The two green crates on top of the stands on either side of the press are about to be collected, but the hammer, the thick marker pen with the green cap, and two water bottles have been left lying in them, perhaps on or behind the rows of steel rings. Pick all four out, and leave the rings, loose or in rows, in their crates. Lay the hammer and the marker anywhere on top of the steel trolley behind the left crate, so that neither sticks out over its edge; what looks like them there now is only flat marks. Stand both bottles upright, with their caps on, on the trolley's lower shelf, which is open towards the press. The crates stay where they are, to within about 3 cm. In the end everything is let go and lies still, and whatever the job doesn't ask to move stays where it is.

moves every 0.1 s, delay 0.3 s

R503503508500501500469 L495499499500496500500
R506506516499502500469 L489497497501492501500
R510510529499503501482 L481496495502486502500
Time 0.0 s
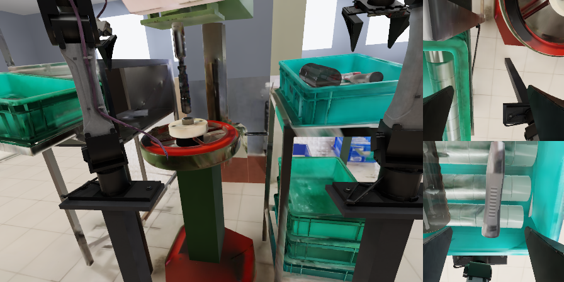C520 R607495409508588547599499487087 L401498435506589546599501485087

R513511538500504501500 L474494494503481502500
R511504532502504500500 L478494493502483502500
R511500533504505499500 L478492492503481502500
R513498536505506498500 L475491492504479502500
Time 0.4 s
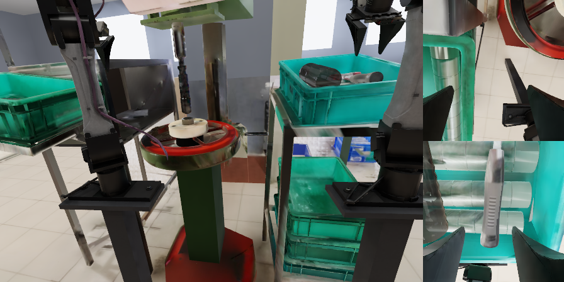C520 R608499414506590543599500486056 L398498435502589546600502492087

R511497532505505498500 L479492492504482502500
R509499527503504499500 L478492489503480502500
R507496525504504499500 L476491489504478503500
R505492520505503498500 L470490487505474503500
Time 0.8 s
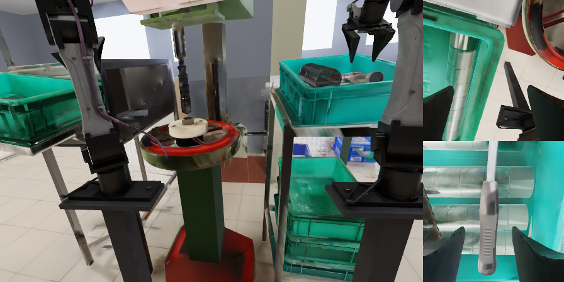C520 R613504426507591542598500482056 L389498433491588547599503513087

R503491513505503498500 L469491486505472503500
R501489509505502498500 L469492485505472503500
R501488508505501498500 L469492485505471504500
R500488508505501498500 L469493484505471504500
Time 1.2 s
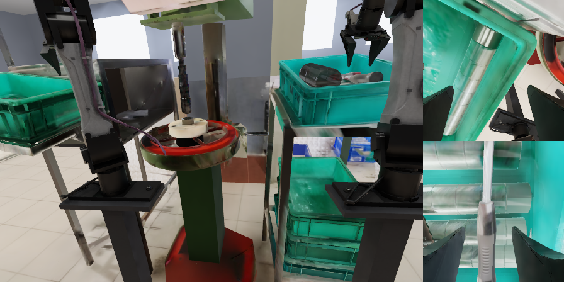C520 R614506430508591540598501480056 L380498431479587545594504534087

R500488508505501498500 L469493484505471504500
R500489508505501498500 L469493483505471504500
R501489508505501498500 L469493484505471504500
R501489508505501498500 L468496484505471504500
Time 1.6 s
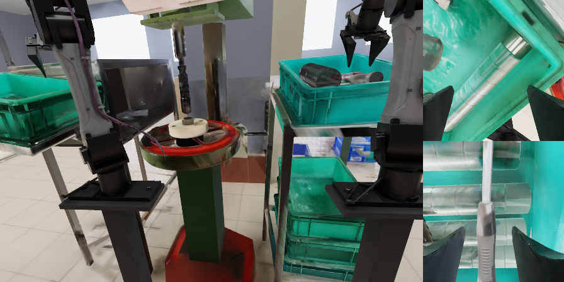C520 R614506430508591541598501479056 L370498428466585540581505558087

R501489507504501498500 L467498485505471503500
R500489507504501498500 L467501484504471503500
R500489507505501498500 L466503485504471503500
R500490507504501499500 L465504486504471503500
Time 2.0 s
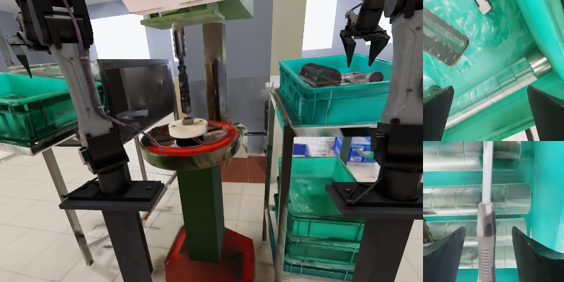C520 R614506430508591541598501479056 L361497423453582533562505578087

R500490507504501499500 L465505485504470503500
R500490507504501499500 L465505485504470503500
R500490507504501499500 L464503485504470505500
R500490507504501499500 L464500485505471506500
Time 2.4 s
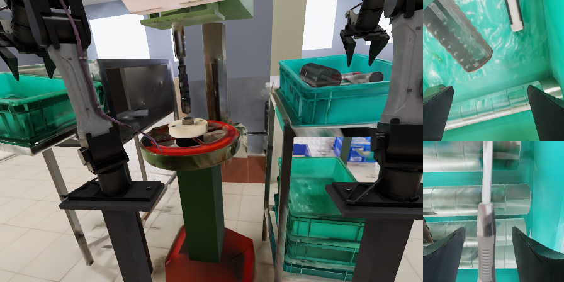C520 R614506430508591541598500479056 L353499420444580523542504590087

R500490507504501499500 L466496485506472507500
R500492505503501499500 L473492488505478507500
R500496503 L476490490505481507500
L478489491505483507500
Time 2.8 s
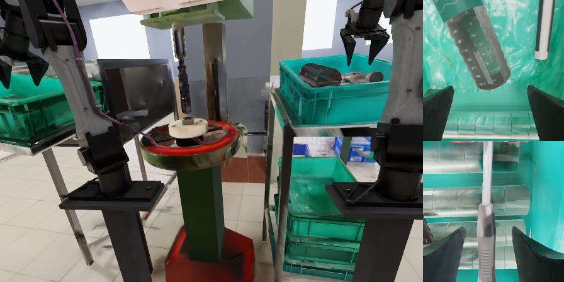C520 R614504431509590543598500479056 L343504415440579506514503599087

L478490491505484507500
L480490492504486507500
L483490493504488507500
L484489494503489506500
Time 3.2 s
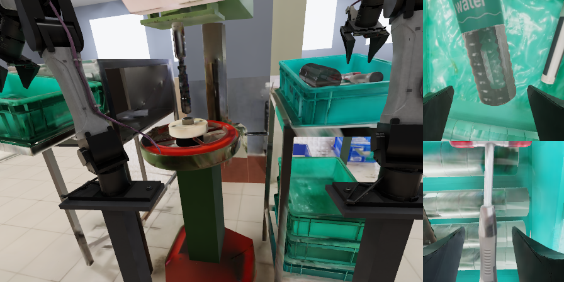C520 R614504432509589544598501479056 L339505413437578499500501600087

L484490493503489506500
L484492492503489505500
L487492492502491505500
L489490494502493505500
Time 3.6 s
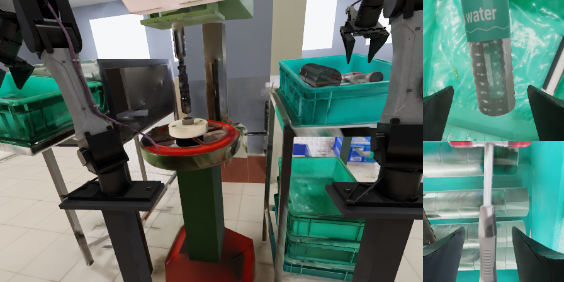C520 R614504432509589544598500478056 L335505412436576495490499600087

L491489495502495505500
L492488496502496505500
L492489496501497504500
L493489496501497504500
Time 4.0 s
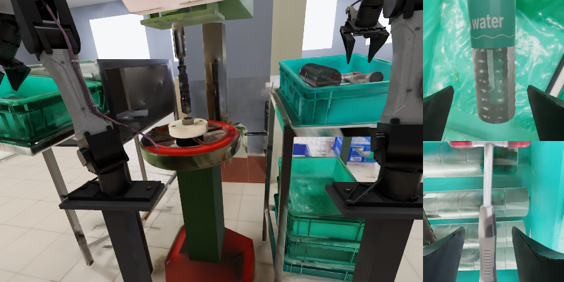C520 R614504432510589544598500478056 L334506411435576491485498599087

L493489496501497504500
L493489496501497504500
L493489496501497504500
R499506499498500500500 L487493495503497502500
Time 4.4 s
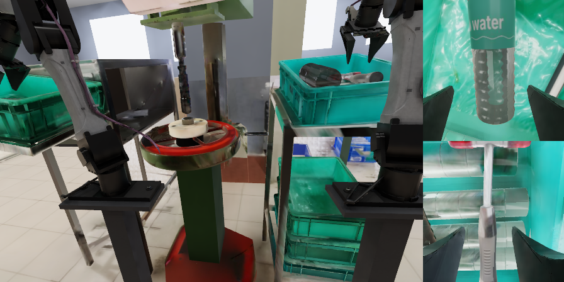C520 R614504432510589544598500478056 L334506411435576491484498599087

R499511499495500501500 L481497495506497500500
R499522498490500502500 L474506494509498495500
R499531496486501504500 L470514497512500491500
R499533494486501504500 L475522502510502489500
R499530494489501503500 L481527507508503489500
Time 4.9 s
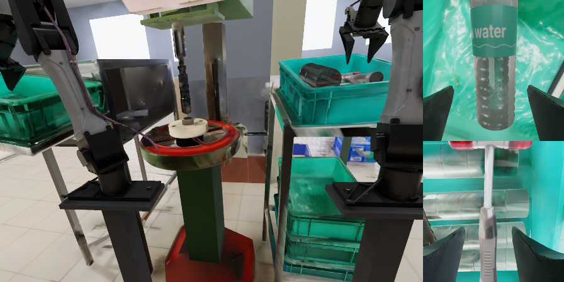C520 R614505433510590543598500479056 L330507410436576492482496598087

R499526493491500502500 L489521509506504492500
R498526492491500502500 L491513508506504495500
R498527493491500502500 L491506504505503497500
R498527493491500502500 L490504503504502498500
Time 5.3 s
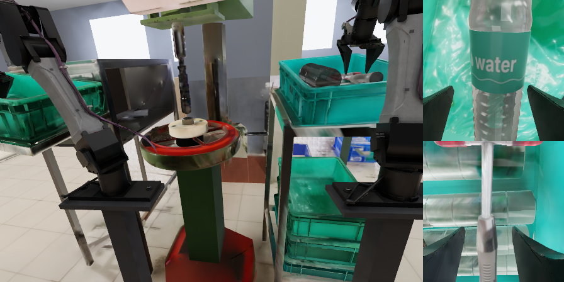C520 R615513433507594533598500478056 L323517409447585497480491597087

R498527492491500502500 L490506502503502497500
R498526492491500502500 L490508502503502497500
R498521492493500502500 L491504501503501499500
R498519492493500502500 L494498500
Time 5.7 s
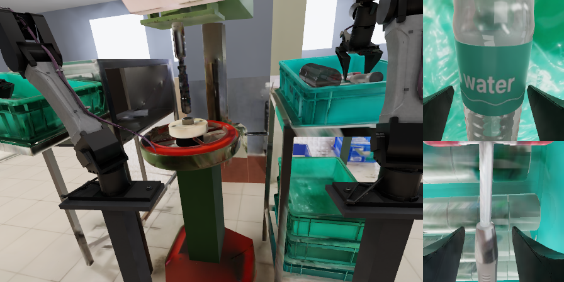C520 R614518433506596529598500478056 L322522411453588501481489598087

R498519492493500503500 L495494500
R498518492493500503500 L495494500
R498518492493500503460 L495494500502500502460
R498518492493500503460 L494494500502500502460
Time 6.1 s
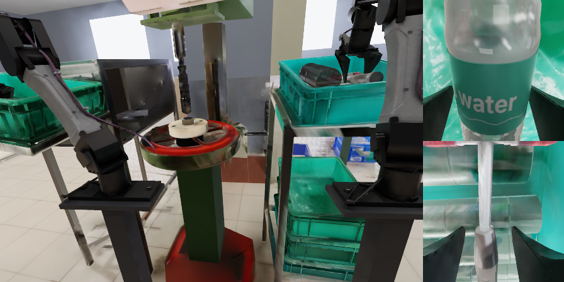C520 R615519433507596527598499478056 L321525411456590502481489598087

R497518492493500503468 L494494499501500502474
R499519492493500502483 L494494499501500502485
R499518492493500502483 L494494499501500502485
R499518491493500502483 L494494498501500502485
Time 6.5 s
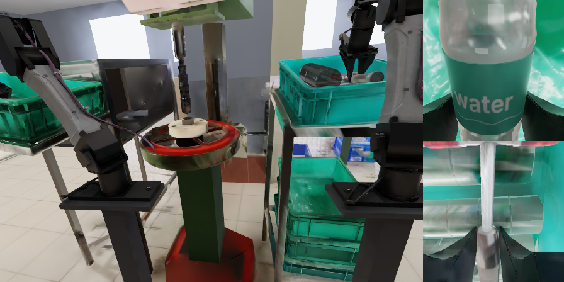C520 R614519433507596528597500478025 L321525412456590503482488598060

R499514492493500502490 L495488498
R499508492493500502490 L496482497
R498499492496500501490 L494471497502499508490
R498490495499500500490 L492460499503499514490
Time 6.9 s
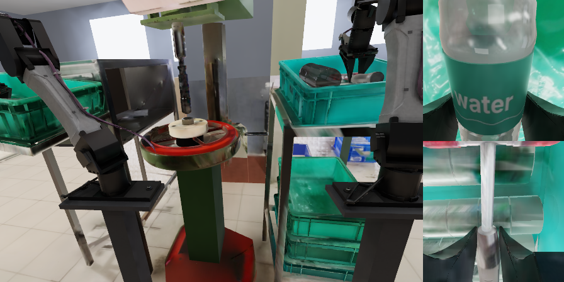C520 R614519433507596528597500478025 L321525411457590502482489598060

R496479495503500500490 L492446499503497521490
R494468495506500499490 L495433497502496526490
R492454496510500498490 L502419493500495530490
R492458497510500498490 L504423493501496527490
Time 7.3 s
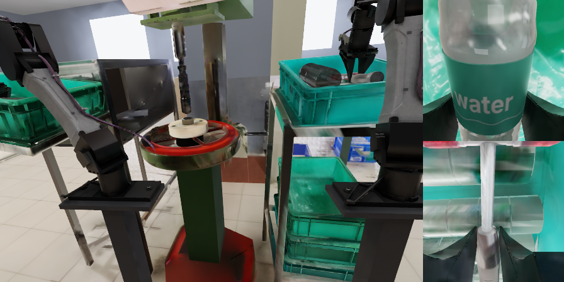C520 R614519433506596526597500478025 L320525412456590502482489598060

R492452498513500497490 L508419492501495528490
R492454498513500497490 L508426491500495526490
R492450497514500497490 L508431490499494524490
R494460497512500497490 L507441491501495520490
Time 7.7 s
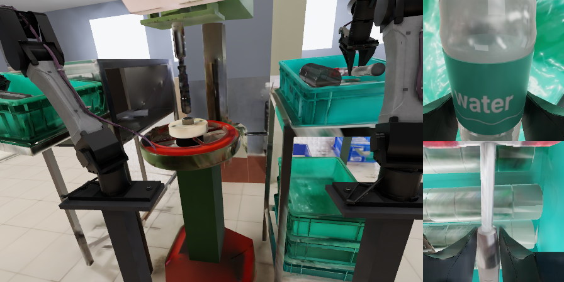C520 R612513431506596527598500478025 L318516412442581499482488598060

R496469496509501498490 L504448491502496516490
R497476495507501498490 L503453490503496514490
R498477496507500498490 L504454492503497513490
R498478497507500498490 L504454493504498513490
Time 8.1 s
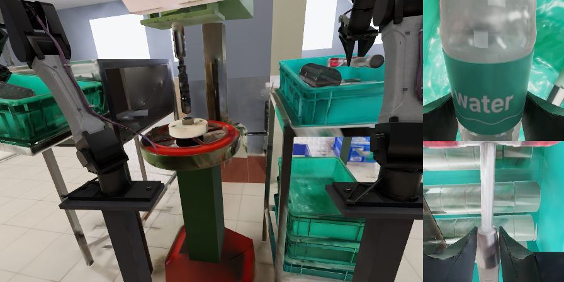C520 R611506432507594533598500478025 L319509412433574495481489598060

R499478497507500498490 L504454493504498513490
R499479496507500498490 L504455493504498512490
R498480496507500498490 L504453494504498513490
R498480496507500498490 L504452494504498513490
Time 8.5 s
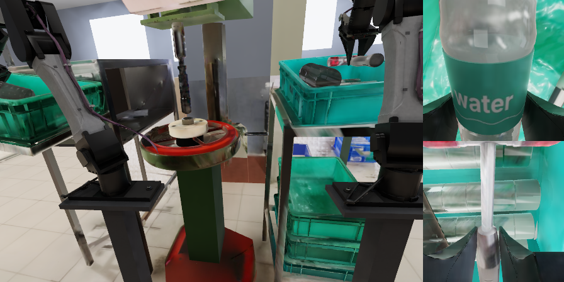C520 R611505432507594533598500478025 L319509411432573494481490598060

R498480496507500498490 L504453493504498513490
R498481496507500498490 L504452494504498513490
R490476496508500501490 L512440497507500516490
R481472495510500505490 L520427500509502520490
R482472496510500504490 L519428499509501520490
R485472495510500504490 L517431498508501518490
R478468494512500507490 L521433498509502518490
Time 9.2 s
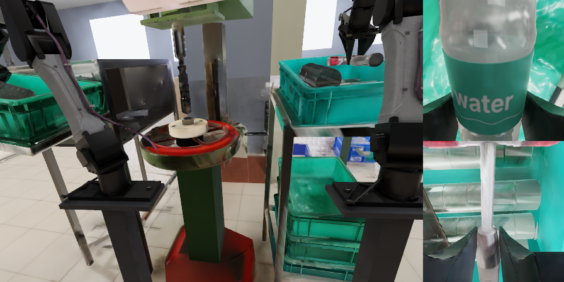C520 R610504432507594533597501478025 L320508411432573495481490598060

R469463493513499510490 L527434500509503518490
R460459493515499513490 L535430503510505519490
R467463494514499511490 L528433501510504518490
R474467494512499509490 L521437497510502517490
